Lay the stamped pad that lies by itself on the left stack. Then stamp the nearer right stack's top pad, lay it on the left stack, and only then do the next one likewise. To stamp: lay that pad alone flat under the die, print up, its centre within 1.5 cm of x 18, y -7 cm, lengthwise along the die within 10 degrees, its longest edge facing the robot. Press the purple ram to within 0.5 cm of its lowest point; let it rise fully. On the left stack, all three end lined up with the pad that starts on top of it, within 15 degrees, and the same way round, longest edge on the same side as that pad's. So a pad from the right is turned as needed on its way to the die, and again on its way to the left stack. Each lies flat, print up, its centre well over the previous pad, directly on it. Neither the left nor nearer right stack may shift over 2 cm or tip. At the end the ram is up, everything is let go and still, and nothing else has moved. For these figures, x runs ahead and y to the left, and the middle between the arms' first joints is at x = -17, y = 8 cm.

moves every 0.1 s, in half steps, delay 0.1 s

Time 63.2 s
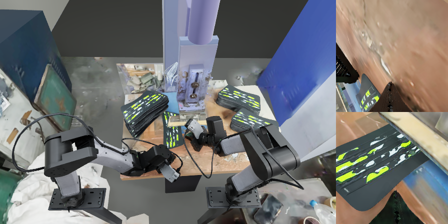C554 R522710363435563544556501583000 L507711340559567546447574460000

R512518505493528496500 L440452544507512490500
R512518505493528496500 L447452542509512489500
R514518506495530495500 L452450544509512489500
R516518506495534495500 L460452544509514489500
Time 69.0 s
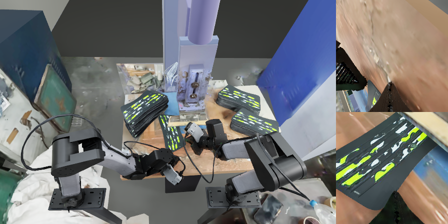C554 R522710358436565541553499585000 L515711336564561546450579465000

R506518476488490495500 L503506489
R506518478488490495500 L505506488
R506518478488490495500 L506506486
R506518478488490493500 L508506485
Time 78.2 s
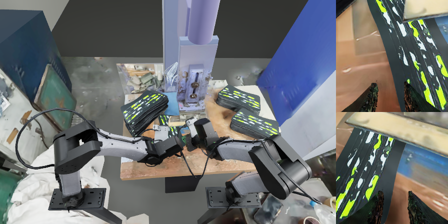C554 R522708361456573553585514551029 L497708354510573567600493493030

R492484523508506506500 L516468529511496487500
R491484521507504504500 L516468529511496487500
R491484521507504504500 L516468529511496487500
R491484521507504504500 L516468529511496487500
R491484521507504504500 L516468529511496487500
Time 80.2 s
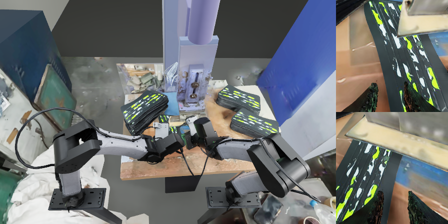C554 R521707364456570556585514550029 L499705357512571570599488494030

R499496502 L501490504
R497496503 L503490503
R499498502499494502500 L498494501501508496500
R501500504497488505500 L496496499500516492500
R498502501498480507496 L493500498497522490495
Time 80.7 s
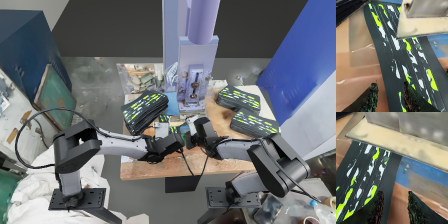C554 R521707364455570556585515550029 L499705358514569571599487493030

R498504499498474507495 L492502492495528489495
R490504493498474507500 L504496491497526488500
R485504492500476506500 L511496489497522490500
R483504492502482506500 L514498490498516492500
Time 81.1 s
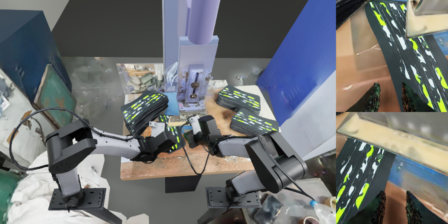C554 R523708365452570552583518553025 L496706359520570569598486487026

R486504494503486503500 L509502489498512492500
R488504495503488503500 L503506489496510495500
R492508492502490501500 L501510487495508497500
R492510492501490502500 L501510489495508497500
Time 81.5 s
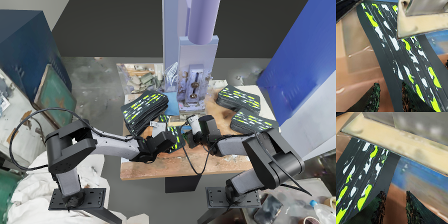C554 R522709365449569551581518556025 L498706359524569569597483483026

R495514489501490502500 L501514489496508499500
R494514487498490501500 L501516489496508499500
R498516484498492501500 L501518489496508499500
R499518482496492499500 L501520489494508502500
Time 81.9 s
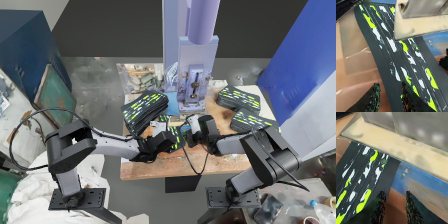C554 R521709366448568552580518557025 L499706359525568569597482483026

R499518480496492499500 L503522489494506502500
R496518478496492499500 L507524490494506502500
R494518477496492499500 L512524490494506502500
R489518474496492499500 L519520493494506502500
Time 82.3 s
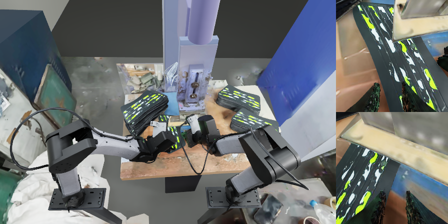C554 R521709367448567553580518557025 L499707359525568569597482483026

R484518473493494498500 L526512495496506499500
R486518473493494498500 L524508496496506499500
R487518477493496498500 L521510492494506502500
R490518480493498498500 L519514493494506502500
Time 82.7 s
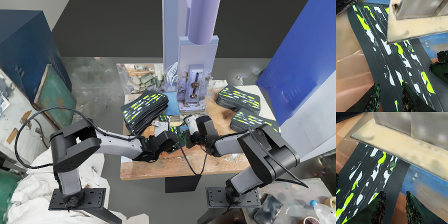C554 R518709366446567551578518559025 L501706360525568569597481483026

R486516479493498498500 L521516492494506502500
R490516480493498498500 L514520490493506504500
R495518483493498498500 L509520487493506504500
R500518484493500498500 L504518486493506504500
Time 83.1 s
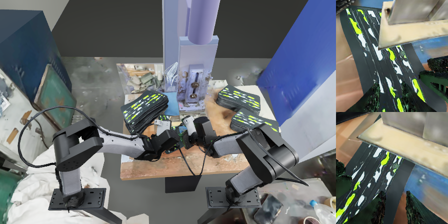C554 R516709365446566551578518560025 L503706361526567569597481483026

R502516485493500498500 L502518485493506504500
R501518483493498496500 L502518485493504504500
R501518483493498496500 L502518485493506504500
R501518483493498496500 L502518485493506504500
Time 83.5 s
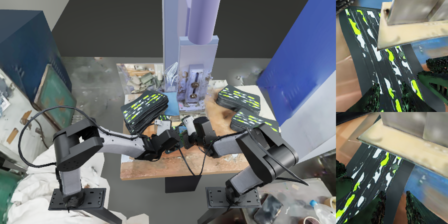C554 R516709365446566552579518559025 L504706361526568569597481483026

R501518483493498498500 L502518485493506504500
R501516483493498498500 L502518485493506504500
R501518483493498498500 L502518485493506504500
R501518483493498498500 L503518487493504504500
R501518483493498498500 L503518487493504504500
R501518483491498496500 L503518487493504504500
R501518483493498496500 L503516487495504504500
R501516483493498496500 L503514487495504504500
R501516483493498496500 L503514487495504504500
